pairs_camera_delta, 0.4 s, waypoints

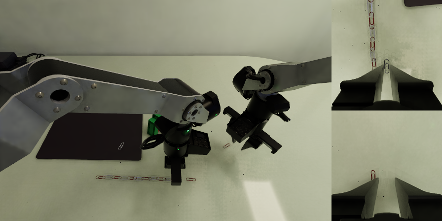R 226 103 497, 0 70 72, 55 60 -58, 28. L 21 149 453, -2 69 72, 1 -72 69, 9. Camera 469, 1 -69 -72

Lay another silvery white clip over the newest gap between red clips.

R: position x=+4 y=-1 z=+4 rotation rx=+0.2 ry=-0.1 rz=+0.1 grip=+1 | L: position x=+8 y=+3 z=-5 rotation rx=-0.1 ry=+0.7 rz=-0.3 grip=-7
